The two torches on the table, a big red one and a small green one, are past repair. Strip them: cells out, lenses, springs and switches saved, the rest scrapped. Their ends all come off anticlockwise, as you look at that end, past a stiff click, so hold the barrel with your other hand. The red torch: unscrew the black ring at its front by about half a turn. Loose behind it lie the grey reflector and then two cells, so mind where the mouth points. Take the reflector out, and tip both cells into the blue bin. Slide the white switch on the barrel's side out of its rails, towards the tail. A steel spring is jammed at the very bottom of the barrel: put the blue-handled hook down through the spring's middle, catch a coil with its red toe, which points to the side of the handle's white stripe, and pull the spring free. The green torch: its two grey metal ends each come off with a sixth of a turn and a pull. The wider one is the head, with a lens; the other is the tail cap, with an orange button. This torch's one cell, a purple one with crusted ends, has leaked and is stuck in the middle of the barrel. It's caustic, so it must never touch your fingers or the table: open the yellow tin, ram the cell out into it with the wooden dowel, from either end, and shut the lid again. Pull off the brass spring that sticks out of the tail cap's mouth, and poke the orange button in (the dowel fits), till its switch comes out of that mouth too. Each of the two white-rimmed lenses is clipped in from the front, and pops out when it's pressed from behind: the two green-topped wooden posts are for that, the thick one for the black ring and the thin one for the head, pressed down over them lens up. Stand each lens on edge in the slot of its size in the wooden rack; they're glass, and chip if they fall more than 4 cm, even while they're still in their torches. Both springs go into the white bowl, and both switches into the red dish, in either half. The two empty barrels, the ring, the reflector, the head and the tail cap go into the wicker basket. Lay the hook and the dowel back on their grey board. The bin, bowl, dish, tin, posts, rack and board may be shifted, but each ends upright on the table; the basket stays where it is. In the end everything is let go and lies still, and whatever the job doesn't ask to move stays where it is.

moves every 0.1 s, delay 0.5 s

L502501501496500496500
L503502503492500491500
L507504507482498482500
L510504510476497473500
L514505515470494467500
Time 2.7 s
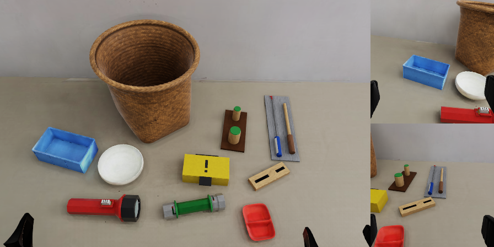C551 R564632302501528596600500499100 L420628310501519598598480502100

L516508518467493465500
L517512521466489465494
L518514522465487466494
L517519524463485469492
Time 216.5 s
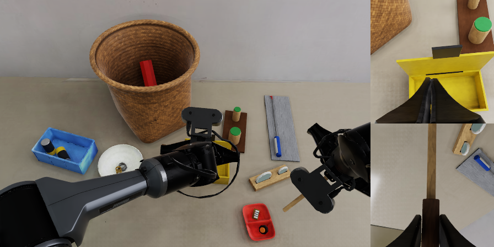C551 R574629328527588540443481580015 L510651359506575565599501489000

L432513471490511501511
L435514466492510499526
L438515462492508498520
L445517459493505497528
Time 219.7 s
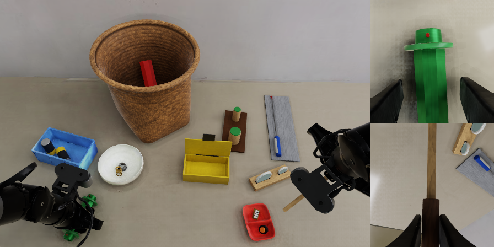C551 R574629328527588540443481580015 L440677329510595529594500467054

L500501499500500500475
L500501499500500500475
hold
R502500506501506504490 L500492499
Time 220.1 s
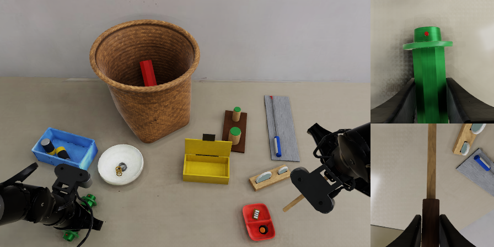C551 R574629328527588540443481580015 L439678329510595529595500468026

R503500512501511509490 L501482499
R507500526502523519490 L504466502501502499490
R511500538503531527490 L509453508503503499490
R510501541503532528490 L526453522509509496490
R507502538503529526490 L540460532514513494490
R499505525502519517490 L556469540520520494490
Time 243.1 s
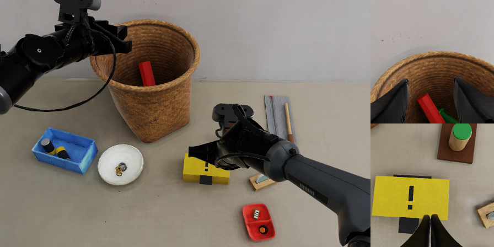C551 R521651351501591541600502493000 L466595400540532586591495459042

R557475463524503494537 L464536437491491502511
R554481462524504491526 L466539438491490502508
R542486470520504492521 L468543438491490503509
R531489479516503492510 L469546439491489503506
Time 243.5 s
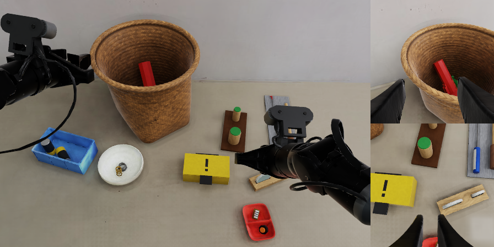C551 R543635340493583556600509499018 L447598377529540587595494471051

R516491491510502496500 L471547443492490503500
R508492497506502498500 L473547446492489503500
R504493501504501500500 L479538459493492502500
R503493501503501500500 L484530470495493502500
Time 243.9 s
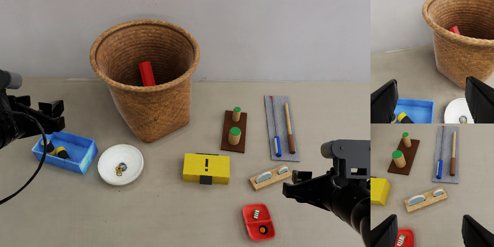C551 R561629326500567574600502498063 L434609355518548586598495482065

R503494502 L491517485497497501500
R502494501 L496508494
R502495501 L499503499
R501496501 L500502499
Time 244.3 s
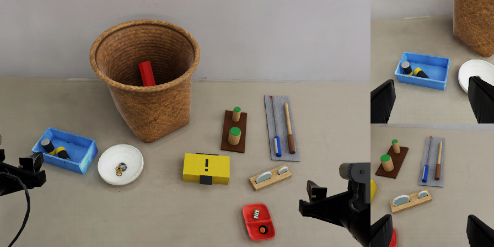C551 R566629321504561579600497497070 L424621338508554584600497493069

R501497501 L500502500
R501498501 L500503500
L500502500
L500502500
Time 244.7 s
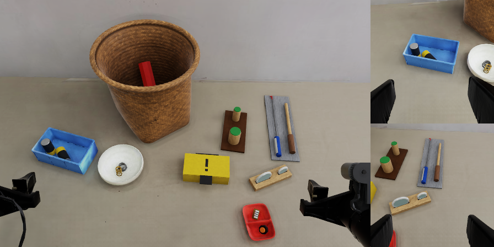C551 R566628322505560580600497496070 L420628330502557582600499499069

hold
hold
hold
hold
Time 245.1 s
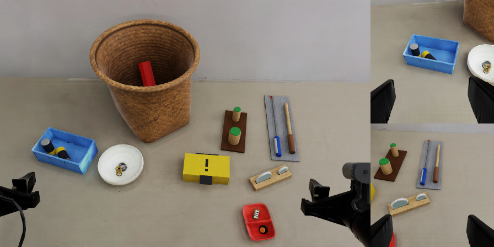C551 R567628322505559581600497496070 L420628330502557582600498499069

hold
hold
hold
hold
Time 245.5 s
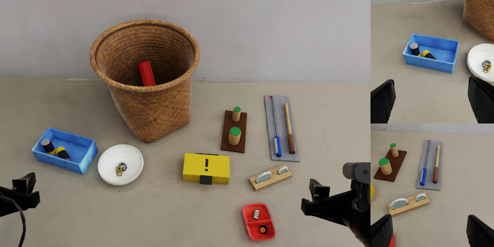C551 R567627322505559581600497496070 L420628330502557582600499498069

hold
hold
hold
hold
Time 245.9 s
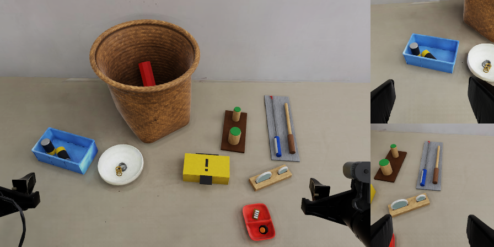C551 R567627322505559581600497496070 L420628330502557582600499498069

hold
hold
hold
hold
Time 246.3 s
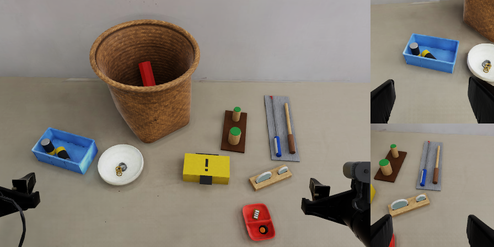C551 R567627322505559581600497496070 L420628330502557582600498498069

hold
hold
hold
hold
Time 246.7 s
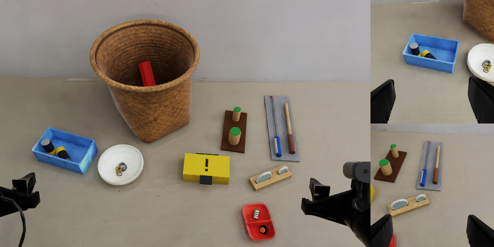C551 R567627322505559581600497496070 L420628330502557582600498498069

done
